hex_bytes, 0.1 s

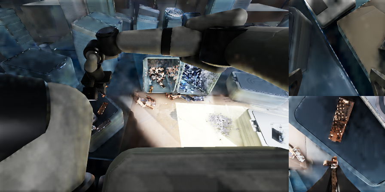R -184 338 342, -2 100 7, -100 -2 -2, 5. L -420 230 125, 31 93 -21, -57 0 -82, 89. Base. Camera 531, -1 73 68, 100 1 0

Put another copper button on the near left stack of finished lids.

7F788D81880E7E7817FFF80080080080080080001F800800800
